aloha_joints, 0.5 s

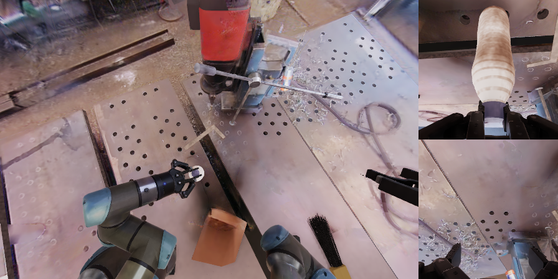R joints 44 -126 109 -94 -70 -41, 374 -372 434, 47 1 -88, 0 100 1, 88. L joints 66 -103 142 -170 -124 34, 383 118 238, 26 -72 -64, 94 34 0, 23. Camera 377 73 782, 25 -1 -97, -2 -100 1
[1.155, -1.789, 2.481, -2.960, -2.164, 0.599, 0.27, 0.771, -2.200, 1.902, -1.641, -1.228, -0.719, 1.00]

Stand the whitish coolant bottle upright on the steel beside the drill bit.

[1.303, -1.604, 2.306, -2.896, -2.244, 0.720, 0.00, 0.992, -2.209, 1.977, -1.884, -1.288, -0.601, 0.68]
